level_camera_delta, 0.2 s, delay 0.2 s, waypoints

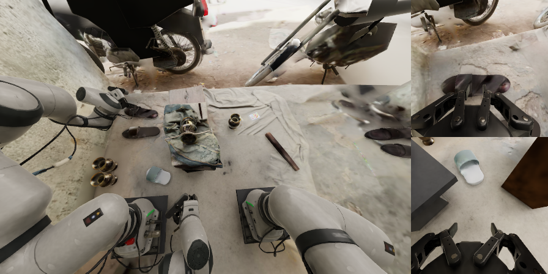R -90 778 -73, -26 91 31, 72 -4 69, 89. L -525 745 580, 15 86 49, 98 -4 -22, 40. Camera 864, 4 91 41, 100 -5 0

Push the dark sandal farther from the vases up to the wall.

R500500500501500500501 L504514500498503500500
